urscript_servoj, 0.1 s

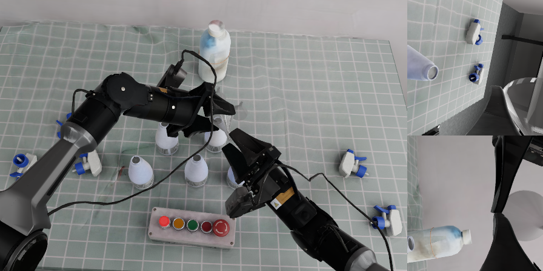R joints 34 67 -27 -9 -39 -73, 279 -62 264, 75 66 3, 11 -18 98, 46. L joints -28 96 -86 -56 56 -19, 332 -39 271, 15 -84 -53, 18 -50 85, 46. Camera -2 3 861, 44 -2 -90, 2 -100 3
servoj([0.6020, 1.1649, -0.4692, -0.1638, -0.6741, -1.2680]) # right
rq_move(138) # right
servoj([-0.4900, 1.6782, -1.5096, -0.9771, 0.9721, -0.3351]) # left
rq_move(136) # left

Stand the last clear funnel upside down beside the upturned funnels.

servoj([0.6105, 1.1971, -0.5081, -0.1485, -0.6910, -1.2786]) # right
rq_move(137) # right
servoj([-0.4878, 1.6809, -1.5124, -0.9758, 0.9831, -0.3366]) # left
rq_move(153) # left
